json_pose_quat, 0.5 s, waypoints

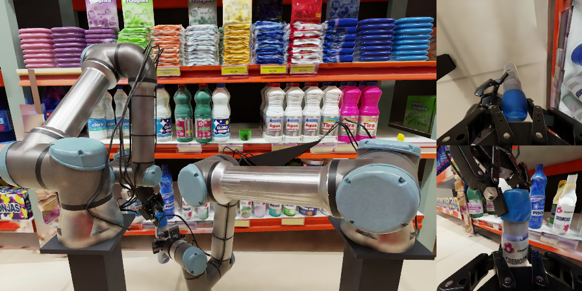R 367 287 222, 77 58 -27, 60 -80 0, 48. L 368 287 311, -7 -45 -89, 98 -21 3, 54. Camera -553 -1 866, 97 5 -25, 4 -100 -2
{"right": {"position": [0.367, 0.287, 0.222], "rotation": [0.191, -0.755, -0.253, -0.574], "gripper": 0.048}, "left": {"position": [0.368, 0.287, 0.311], "rotation": [0.158, 0.758, 0.609, -0.173], "gripper": 0.054}}

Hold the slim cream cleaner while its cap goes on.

{"right": {"position": [0.367, 0.287, 0.223], "gripper": 0.007}, "left": {"position": [0.368, 0.286, 0.302], "rotation": [0.158, 0.759, 0.608, -0.173], "gripper": 0.014}}
